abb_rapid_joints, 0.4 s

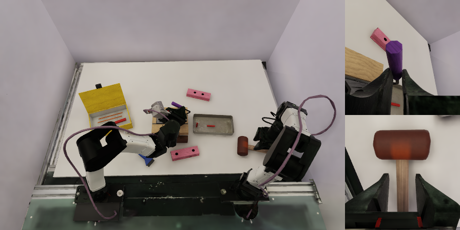R joints -30 87 56 -64 2 72, 198 -391 67, -9 2 -100, 97 -21 -9, 45. L joints -61 106 48 51 -53 -56, 333 -44 156, 99 -13 -8, -3 -64 77, 15. Camera -177 -4 944, 52 0 -85, -1 -100 0
T_ROB_R: MoveAbsJ [-30.4,86.7,55.8,-64.0,2.1,71.6], vmax, fine, tool0;
T_ROB_R: g_MoveTo 44.7;
T_ROB_L: MoveAbsJ [-60.6,105.5,47.6,51.0,-52.7,-56.1], vmax, fine, tool0;
T_ROB_L: g_MoveTo 15.3;

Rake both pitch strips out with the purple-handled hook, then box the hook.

T_ROB_R: g_MoveTo 45.5;
T_ROB_L: MoveAbsJ [-61.2,106.4,46.7,52.6,-53.4,-55.9], vmax, fine, tool0;
T_ROB_L: g_MoveTo 0.0;
